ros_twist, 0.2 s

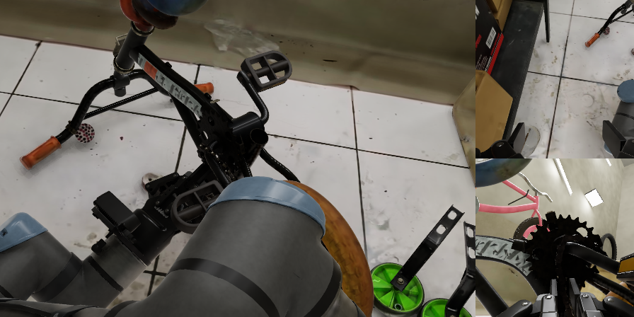R 572 -122 229, 58 -72 38, -81 -52 27, 18. L 381 382 424, 48 -3 -88, -3 -100 1, 87. Camera 4 -4 907, 65 -19 -74, -13 -98 14

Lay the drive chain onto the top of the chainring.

right_twist: {linear: {x: 0.038, y: 0.028, z: 0.020}, angular: {x: 0.18, y: 0.02, z: -0.04}}
right_gripper: {position: 0.000}
left_twist: {linear: {x: 0.000, y: 0.000, z: 0.000}, angular: {x: 0.00, y: 0.00, z: 0.00}}
left_gripper: {position: 0.087}
